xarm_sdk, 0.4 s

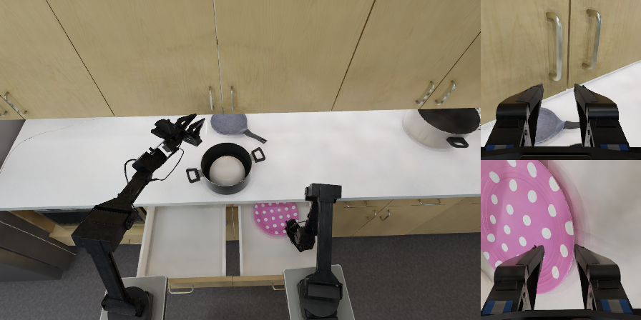R 319 -302 -116, 56 8 -83, -75 -38 -54, 34. L 599 69 415, 79 -61 -1, -61 -79 0, 34. Camera -86 -48 1179, 54 -3 -84, -7 -100 -1
right.set_servo_cartesian([319.0, -301.8, -116.5, -146.7, -8.8, -69.1])
right.set_gripper_position(418)
left.set_servo_cartesian([599.0, 68.8, 415.5, 164.3, -89.3, -21.7])
left.set_gripper_position(430)

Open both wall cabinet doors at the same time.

right.set_servo_cartesian([300.9, -316.3, -78.0, -146.8, -8.9, -69.8])
right.set_gripper_position(429)
left.set_servo_cartesian([598.9, 68.7, 415.6, 173.8, -89.4, -31.2])
left.set_gripper_position(424)
